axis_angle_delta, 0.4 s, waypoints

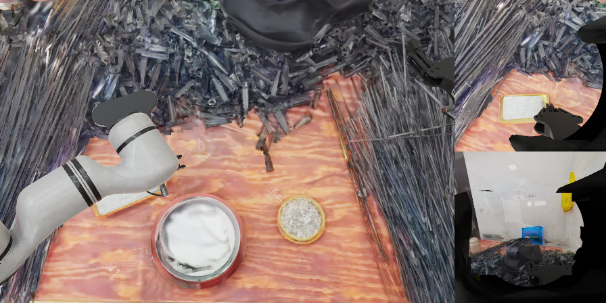R 516 -314 250, 92 27 -29, 28 -96 -2, 62. L 363 122 20, 13 5 -99, 36 -93 0, 3. Camera 159 -5 908, 27 1 -96, 2 -100 0

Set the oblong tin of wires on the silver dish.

left position: 0.0 0.0 1.3; gripper: 0.0
